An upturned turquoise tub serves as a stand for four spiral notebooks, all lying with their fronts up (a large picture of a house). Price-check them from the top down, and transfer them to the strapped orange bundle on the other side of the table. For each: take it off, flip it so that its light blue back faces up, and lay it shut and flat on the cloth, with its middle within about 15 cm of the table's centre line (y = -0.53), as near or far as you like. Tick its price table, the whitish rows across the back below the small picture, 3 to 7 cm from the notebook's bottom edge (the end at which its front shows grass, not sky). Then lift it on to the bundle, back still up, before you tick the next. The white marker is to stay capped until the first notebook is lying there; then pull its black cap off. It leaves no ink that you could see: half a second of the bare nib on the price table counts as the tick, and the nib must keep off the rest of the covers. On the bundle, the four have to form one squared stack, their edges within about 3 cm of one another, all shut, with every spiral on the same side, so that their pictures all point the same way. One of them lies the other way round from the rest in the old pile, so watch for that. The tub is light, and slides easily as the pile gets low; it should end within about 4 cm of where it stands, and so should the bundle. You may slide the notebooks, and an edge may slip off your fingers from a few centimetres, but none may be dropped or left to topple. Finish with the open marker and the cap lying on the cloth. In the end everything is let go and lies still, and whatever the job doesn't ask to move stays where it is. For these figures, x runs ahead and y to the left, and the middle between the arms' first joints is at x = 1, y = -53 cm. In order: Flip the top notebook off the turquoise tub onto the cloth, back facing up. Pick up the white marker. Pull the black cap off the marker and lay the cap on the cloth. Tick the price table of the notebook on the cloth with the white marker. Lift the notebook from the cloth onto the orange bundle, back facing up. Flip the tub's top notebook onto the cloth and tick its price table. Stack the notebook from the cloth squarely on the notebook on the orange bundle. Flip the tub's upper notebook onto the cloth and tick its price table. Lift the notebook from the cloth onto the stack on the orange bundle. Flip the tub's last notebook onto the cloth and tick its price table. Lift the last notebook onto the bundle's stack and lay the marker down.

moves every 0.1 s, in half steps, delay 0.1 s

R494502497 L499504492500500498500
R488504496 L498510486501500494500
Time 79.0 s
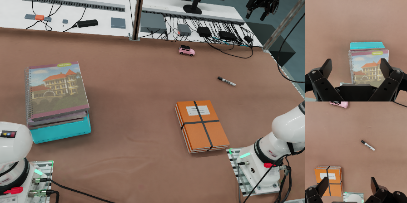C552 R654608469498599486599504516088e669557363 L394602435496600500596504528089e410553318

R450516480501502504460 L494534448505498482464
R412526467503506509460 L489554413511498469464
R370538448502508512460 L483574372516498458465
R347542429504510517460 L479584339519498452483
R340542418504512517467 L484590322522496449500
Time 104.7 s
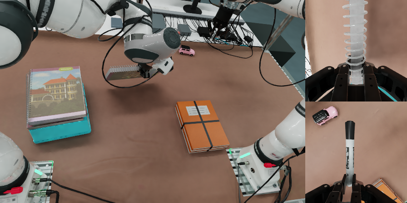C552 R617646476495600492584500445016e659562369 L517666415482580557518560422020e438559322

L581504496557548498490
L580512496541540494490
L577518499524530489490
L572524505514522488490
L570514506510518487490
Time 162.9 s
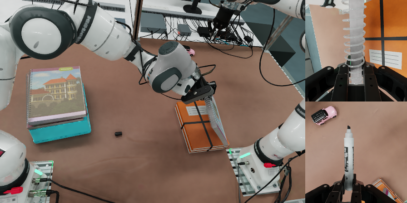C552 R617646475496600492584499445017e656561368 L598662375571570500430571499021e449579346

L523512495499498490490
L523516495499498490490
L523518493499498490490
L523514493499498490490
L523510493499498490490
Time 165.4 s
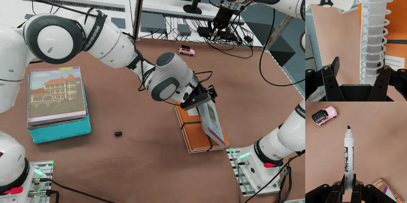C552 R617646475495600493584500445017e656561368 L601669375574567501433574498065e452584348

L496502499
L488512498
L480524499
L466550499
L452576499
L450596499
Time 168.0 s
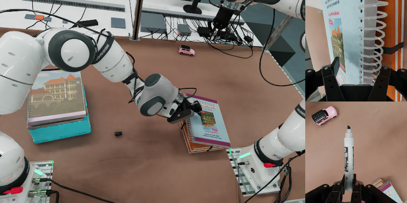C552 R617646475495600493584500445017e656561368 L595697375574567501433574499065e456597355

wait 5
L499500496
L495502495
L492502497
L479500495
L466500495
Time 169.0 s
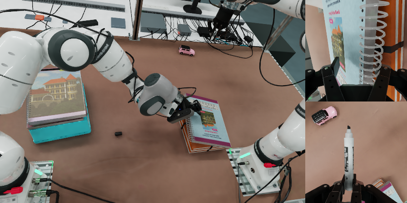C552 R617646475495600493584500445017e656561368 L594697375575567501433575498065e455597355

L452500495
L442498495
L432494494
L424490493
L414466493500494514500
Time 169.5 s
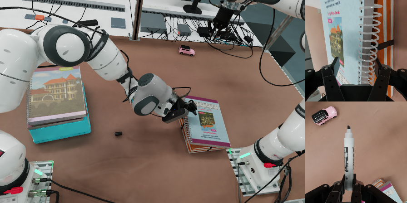C552 R617646475495600493584500445017e656561368 L588698375576565500435576498065e451594356

L404444494498490524500
L398398493497482544500
L386372493496476566500
L375352500496468580500
L366340504498462585500
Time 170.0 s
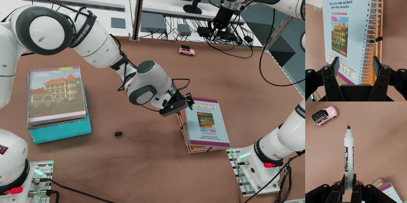C552 R617646475495600493584500445017e656561368 L577682375560580502421560489065e442578347

L348354518499454577488e458368318
L341372533498446566488e466406345
R477504489502498502490 L333396550496438552489
R457506475503496505490 L329414561495432544500
R415512449508490511490 L326424567496430538500
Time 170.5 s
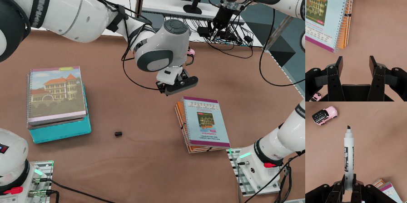C552 R615647475495600493584500446017e656561367 L548658383518597516411522460053e435558322

R380514423512488516490 L327424565497428536500
R355512400513486520490 L327420561497428534500
R349508385513488524490 L327414559499430534500
R352506379513490524490 L325420547498428526500
R358508382513492524490 L323428534499426518500
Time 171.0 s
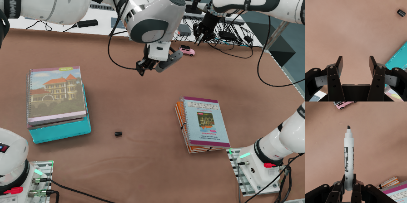C552 R588651463486599502589514457017e655558360 L516645397487598516436504423053e430554313

R361508386511492524490 L315446505497420504500
R363510389511492524490 L307460477497414493500
R362510393511492524490 L301470450496408483500
R360510394513492522490 L293476437499406478500
R360510396511492522490 L294476429500404476500
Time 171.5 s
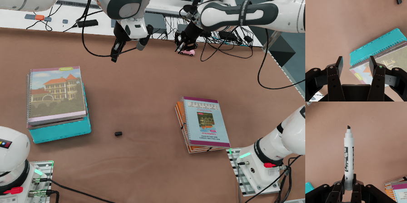C552 R560655444472595510590530469017e653556353 L481639401481598506486504401053e424552301

R360508396511492522490 L298476428502402474500
R357510400511490524490 L308478431504402472500
R357514404511490524490 L316480432504404470500
R352520407509490522490 L330488432501410466500
R349524411509492522490 L344492432499414464500
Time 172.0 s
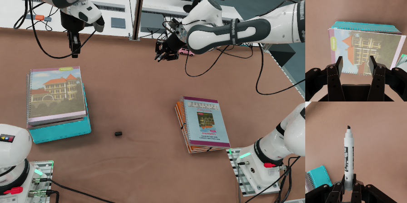C552 R535657427459590515588543482017e649556350 L444636396488599501543506410053e420552281

R345524414509492522490 L373506429495422455500
R341524416509492522490 L399516428492426446500
R336522419509490522490 L422526430489430440500e478516446
R332522422509490520490 L431528431489432436500e478512458
R330534434505488523490 L439528434490432434500
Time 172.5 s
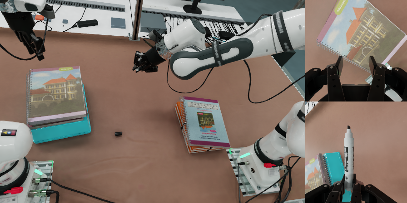C552 R506661406445581518582557495017e636563351 L413641385515599496583485447053e418554271

R327546442498488526490 L442524439490432432500
R327564456489488531490 L444520443492432432500
R327578468483486536490 L443518449492432432500
R335578483479486535490 L442518455494432432500
R343570497477490535490 L441520463492432432500
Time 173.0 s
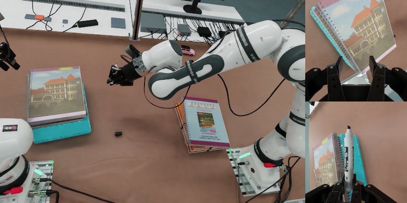C552 R478673391431572509572569504017e621577359 L395648373549587503587452489053e415554271

R369546509480496527490 L445526474494438430500
R389524510485500520490 L448530482496444431500
R420502508490502513490 L472550498506462422500
R441486505495502509490 L490566511516478418500
R459480502495500507490 L503582521525492413500
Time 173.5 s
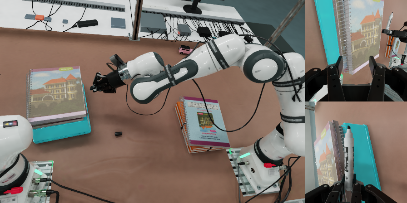C552 R463683391424565503565576500016e611595368 L386656366573565520563424518053e408553281

R473482504495500505490 L502590529527498417500
R482488510 L490572537523500439500
R484492510 L484580540523500441500
R485494508 L484580542528498437500
R485494508 L492566541526496447500
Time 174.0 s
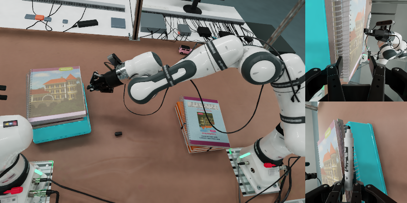C552 R461681390423564503564577500017e610597368 L390672365595519525517402510053e386561322

R487496506 L496562540524492461500
R491498505 L496538538519492479500
R495498503 L494508538518490490500
L486484536518490499500
L481472536518488503500
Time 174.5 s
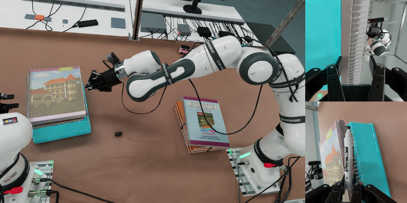C552 R459680391422563501563578498017e610598369 L393684366597501524499400508053e374578343

L481472534518488503500
R503500496 L483474532516488502500
R503500496 L485474532516488502500
R502500498 L486478524514490502500
R504502499 L492482515510494501500
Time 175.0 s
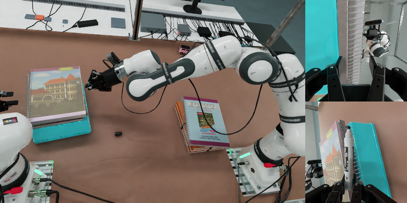C552 R459680391422563501563578498017e610598369 L391682369596500527499400502053e374577343

R504502499 L497488508504496503500
L501496504
L504500501
L508504499
L509504497
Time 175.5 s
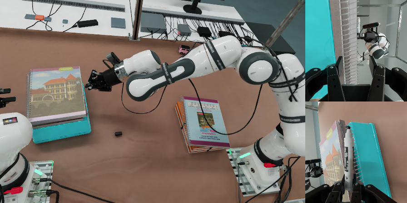C552 R459680391422563501563578498017e610598369 L389680370596500529500400499053e375576342

L509504497
L507504497
L504504499
L500504500
L498504500
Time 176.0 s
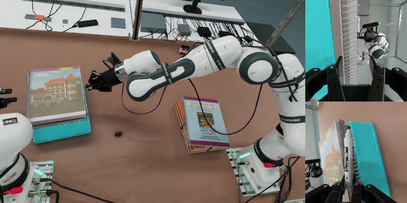C552 R459681391422563501563578498017e610598369 L390680370596500529500400500053e375576342

L498504500
R502496502
R502496502
R502496502
R502496502
R502496502
R502496502
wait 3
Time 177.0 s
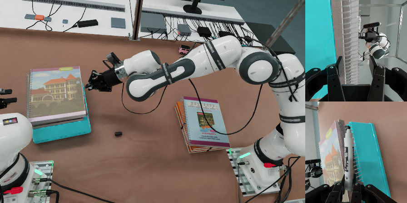C552 R459680391422563501563578499017e610598369 L390681370596501529501400500053e375576342

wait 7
R498500500 L502500502
L504500503
R490500497 L517500507
R481500493 L531500511
R473500492 L541498512
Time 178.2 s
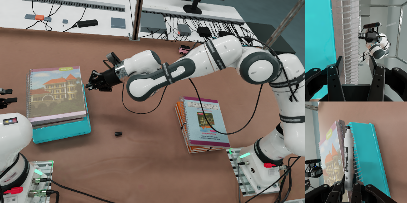C552 R459680391422563501563578499017e610598369 L391681370596500529500400501053e375576342

R463500488 L545498513
R457498488 L537496510
R455498489 L529496508
R455500491 L519496505
R455504493 L514498504
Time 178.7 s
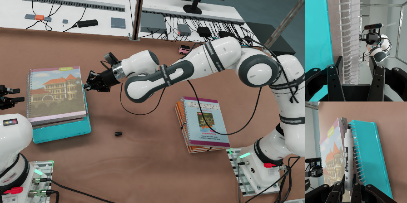C552 R457679389423563502563577500017e608598366 L397681372596500529500400501053e378574342

R453508493 L508498503
R453512493 L506498503
R451514493 L504498503
R449514492 L504498503
R449514492 L504498503
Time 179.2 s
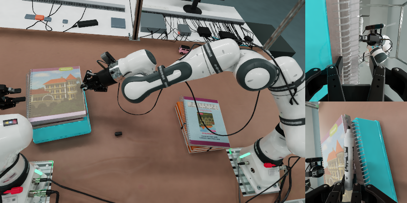C552 R453679388423564502564577500017e606600364 L398681372596500529500400501053e378574342

R449512492 L504500503
R447512490
R441512487
R438512485497502506490
R436512482497502506490
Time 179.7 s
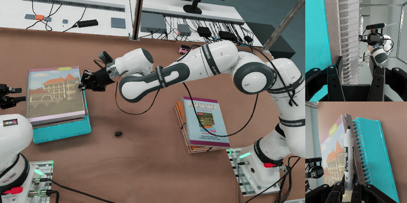C552 R452679389424565502565576500017e605602363 L398680373596501529501400501053e379573342

R435514478497502506490
R435514476495502505490
R437514474495500505490
R437514474495500505490
R437516474495500505490
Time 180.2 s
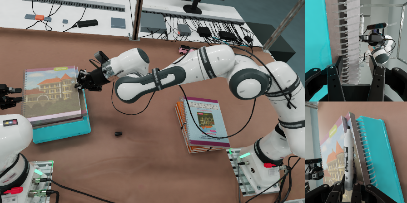C552 R447679388424565502565576500017e602606360 L398681373596501529501400501053e379573342

R437516472497500506490
R440516471497500506490
R440516471497500506490
R442516469497500506490
R442516469497500506490 L502496498
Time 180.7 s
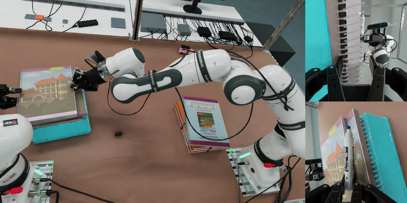C552 R443679388424565502565576500017e600610358 L398681373596501529501400501053e379573342

R448516470497500506490 L502496498
R500500500500500500490 L500500500
hold
hold
hold
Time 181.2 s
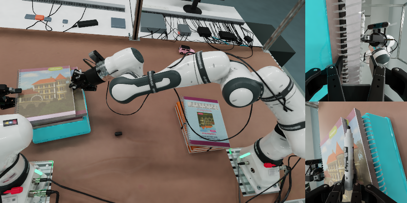C552 R442679388424565503565576500017e599611358 L398681373596501529501400501053e379573342

R501504494
R501506494
R499504494
R499502496
R499500496
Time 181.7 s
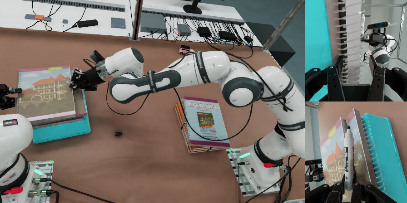C552 R442679388424565503565576500017e599611358 L398681373596501529501400501053e379573342

R499500496
R499500496
R499500496
R491502493
R486504488
R480506487497500504490 L500498500
R475508488
R470510485
R462512482497500506490 L500496500
R457514477497500506490
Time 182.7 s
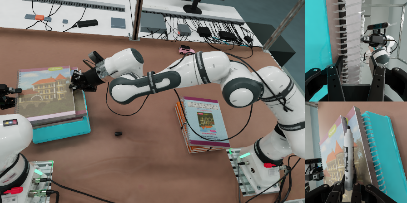C552 R442679387424565502565576500017e599612357 L398681373596501529501400501053e379573342

R451516475497500508490 L500496500
R455516477497502508490 L500496500
R459516480497502506490 L502496500
R464514483497502506490 L502496500
R470514483 L502496500
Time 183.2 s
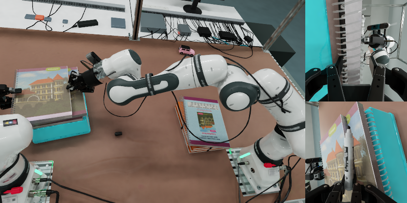C552 R439680386423564502564577500017e598615356 L398681373596501529501400501053e379573342

R472514484 L502496500
R474514486 L502496500
R476514486 L502496500
R476514486 L502496500
R476514486 L502496500
R476514486 L502496500
R480514487 L502496500
R484514487
R505514495 L500498500502500498460
R526514502 L498500502502500498460
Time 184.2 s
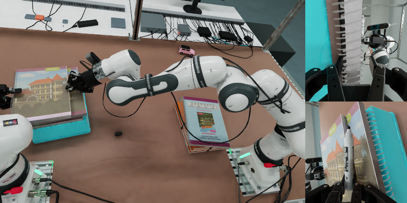C552 R439680386423564502564577500017e598615357 L398681373596502529501400501052e379574342

R559508511496502499490 L497502504502500498460
R588498521497502493490 L497496506503500494466
R630480538497502481490 L497492508505500495469
R659462548496504473490 L495492507505500495469
R676442551497506469490 L495492507505500497472
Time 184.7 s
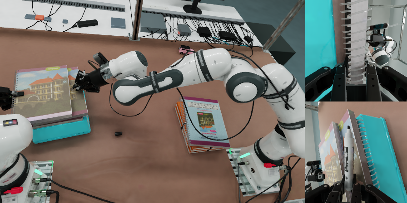C552 R450679391425565504565576496017e604602360 L398682372596501530501400502023e378574342

R689434546495508467490 L493498507504500499478
R695436547495510465490 L493492507504500499479
R695440547495512465490 L493484507504500499479
R690452555493514467490 L493462507
R683460560490516470490 L495438507
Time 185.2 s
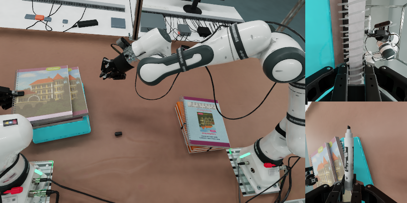C552 R481667402439579507579561493017e621577359 L398682372596501530500400502023e380573341

R676468569487518476490 L508406511501500510490
R669474574485518480490 L522374513497500518490
R662476577485518482490 L546350515493500533490
R612480551490510486490 L548364505495500534490
R606478550492508489490 L563358497494500540490
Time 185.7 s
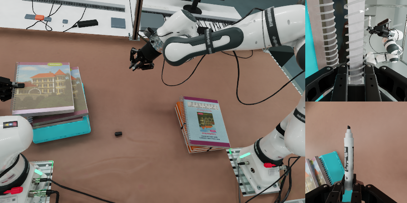C552 R510663416452587508585549481017e636564357 L400672377596510528509401505023e386564331

R563482528493504493490 L553386486497498532490
R581478540491506491490 L560378491494496542490
R603474558492508489490 L571364498491496549490
R630468576490510486490 L591360514492504555490
R645464584490510486490 L605356526497510558490
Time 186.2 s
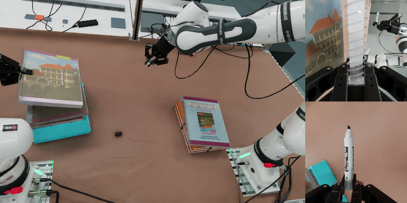C552 R531661427461592506588539472017e645559355 L415651380590537522535407514023e404551291

R651460585490510484490 L622380536504522553490
R647462583490510484490 L626410547507530546490
R643462582490510484490 L628436562506538539490
R643466584490510482490 L624444577505542537490
R643466588493510481490 L623440595505544535490
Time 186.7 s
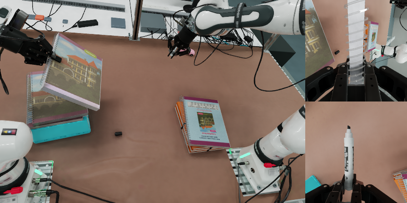C552 R562657442472596501588527461017e653556355 L445636383580561502561420502023e414553273

R640464594493510481490 L622436607505544535490
R637462599493508481490 L622444617509546536490
R636460603493508481490 L623456622513548536490
R636462605493508481490 L623482622523552538490
R635466609493508481490 L626504620530554541490
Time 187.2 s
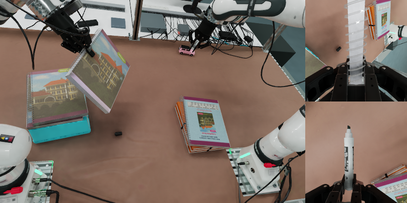C552 R592652456483599497586513451017e659556357 L472632391560577480573436476023e415551290

R629472612493508481490 L628518618536556542490
R625478614493508481490 L632524617540558542490
R590486598494504483490 L636522617542560541490
R561490582496502485490 L640520620544560541490
R525494560498498490490 L644520622545558539490
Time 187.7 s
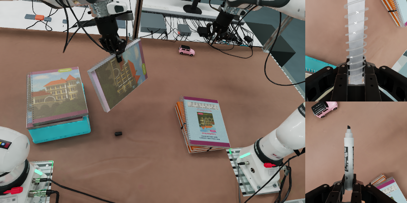C552 R615648469491599493583504444017e660558362 L494642399528593478570464439023e422552310

R503496545499496492490 L645520625545558535490
R497496536501494494490 L627520614552550530490
R495494532501496494490 L604520604557544523490
R498494530501496496490 L574516588566536518490
R498492530501496496490 L548508572573534515490
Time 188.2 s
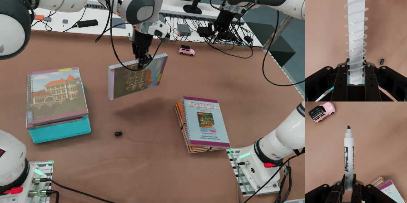C552 R617648471493599491583501444017e659560366 L518656409497600501544502410023e434560327

R496492530503496496490 L534502558577532513490
R494490529 L526500544579534512490
R495486521 L523498534581536512490
R496486514 L522492530581538510490
R497486504 L522488526579538510490
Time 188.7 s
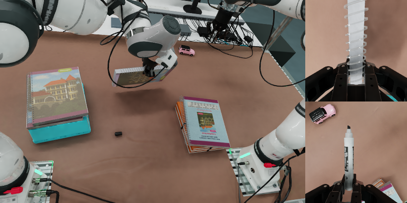C552 R617648475495600492584499445017e658562369 L523667414489589545522547414023e439560325

R500492498 L527484524575540509490
R501496496 L529486523564534507490
R503500494 L531492523552530504490
R503500494 L530502527536522499490
R503500494 L528512532525516498490
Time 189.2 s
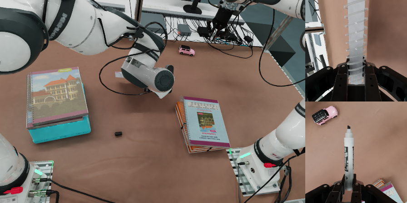C552 R616647476495600492584500445017e658562369 L525674412493568573504573432023e442561323

R503500494 L525514536516510498490
R503500494 L525512538512508498490
R503500494 L527494536513508496490
R503500494 L531478537513508494490
R501500494 L535462536515508494490
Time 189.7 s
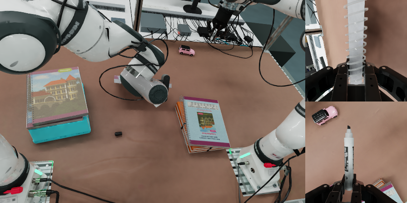C552 R616647476495600492584500445017e658562369 L523685412493566575502575434023e445564326

R501500494 L537454536515508494490
R501500494 L537450536515508494490
R501498494 L537450536515508494490
R501498496 L535450538515508494490
L535450538513508496490
